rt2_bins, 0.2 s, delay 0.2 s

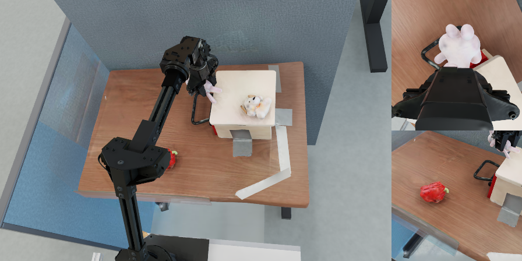R 422 -51 133, -1 1 -100, 87 -49 -1, 27. Camera 22 -249 767, 39 28 -88, 19 -96 -22

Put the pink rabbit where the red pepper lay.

0 123 148 117 128 128 128 255
